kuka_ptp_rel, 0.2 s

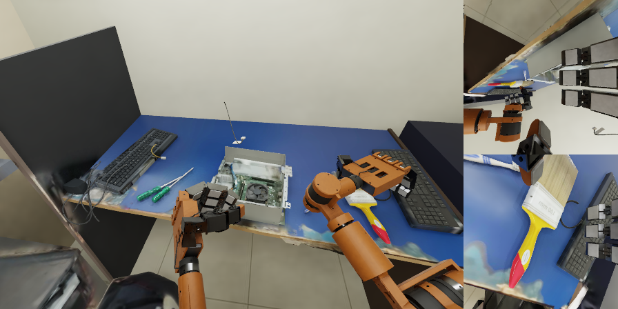R joints 138 -90 -116 -58 -73 87 70, 631 -472 75, 4 5 -100, 44 90 6, 101, tips -128 -38 143, -209 -151 120, -185 -182 118, -158 -207 105. L joints -94 -100 -22 85 -88 81 -155, 447 -15 206, 13 -97 -21, 68 25 -69, 53, tips -135 58 130, -149 120 129, -122 145 128, -97 169 116. Torso joints 609. Base. Camera 82 -3 679, 78 0 -62, -1 -100 -1

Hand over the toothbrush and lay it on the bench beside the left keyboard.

R: PTP_REL {A1 -3.14, A2 2.90, A3 0.54, A4 -9.69, A5 2.33, A6 -5.15, A7 -5.42}
R: GRIP(88.1)
R: SET_thumb({thumb_x -0.4, thumb_y -1.0, thumb_z -0.7})
R: SET_index({index_x 14.1, index_y 9.5, index_z 5.7})
R: SET_middle({middle_x 14.2, middle_y 10.3, middle_z 6.3})
R: SET_ring({ring_x 13.1, ring_y 10.2, ring_z 6.2})
L: GRIP(52.2)
SET_base({forward 0.0, left 0.0, turn_left 0.04})
